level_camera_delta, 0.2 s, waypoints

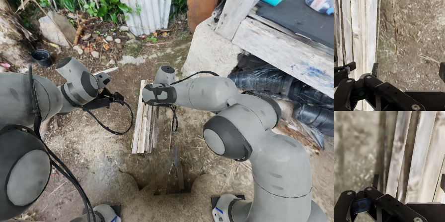R -67 824 480, -27 96 -3, -96 -27 -7, 88. L -262 711 405, 28 96 2, -96 28 -7, 87. Camera 838, 3 88 47, 100 -4 0

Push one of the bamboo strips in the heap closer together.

R487500500500500500500 L500500500
